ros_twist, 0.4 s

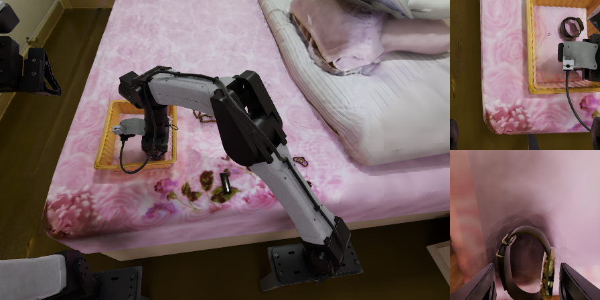R 353 123 25, 2 17 -99, 100 -6 2, 48. L 273 288 313, 46 -2 -89, -2 -100 2, 98. Camera -68 14 569, 59 -14 -80, -14 -99 7

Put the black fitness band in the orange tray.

right_twist: {linear: {x: -0.035, y: -0.060, z: 0.141}, angular: {x: 0.02, y: -0.02, z: -0.23}}
right_gripper: {position: 0.049}
left_twist: {linear: {x: 0.000, y: 0.000, z: 0.000}, angular: {x: 0.00, y: 0.00, z: 0.00}}
left_gripper: {position: 0.098}
